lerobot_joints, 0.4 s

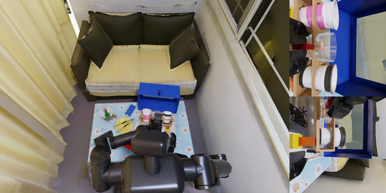R joints 165 -134 -94 -105 -31 -28 -81, 352 -172 92, 96 -16 -25, -16 -99 1, 37. L joints -43 18 -76 -105 84 19 78, 439 -81 131, 70 -11 -71, -16 -99 0, 12. Camera -143 45 1392, 54 -3 -84, -5 -100 1
{"right_j1.pos": 164.6, "right_j2.pos": -134.2, "right_j3.pos": -94.2, "right_j4.pos": -105.4, "right_j5.pos": -31.2, "right_j6.pos": -27.8, "right_j7.pos": -81.4, "right_grip.pos": 45, "left_j1.pos": -42.8, "left_j2.pos": 17.8, "left_j3.pos": -76.2, "left_j4.pos": -104.7, "left_j5.pos": 84.2, "left_j6.pos": 18.9, "left_j7.pos": 78.0, "left_grip.pos": 15}

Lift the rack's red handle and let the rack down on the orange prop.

{"right_j1.pos": 164.6, "right_j2.pos": -134.2, "right_j3.pos": -94.2, "right_j4.pos": -105.4, "right_j5.pos": -31.2, "right_j6.pos": -27.8, "right_j7.pos": -81.4, "right_grip.pos": 46, "left_j1.pos": -42.4, "left_j2.pos": 18.0, "left_j3.pos": -76.4, "left_j4.pos": -104.8, "left_j5.pos": 83.6, "left_j6.pos": 18.7, "left_j7.pos": 78.0, "left_grip.pos": 41}
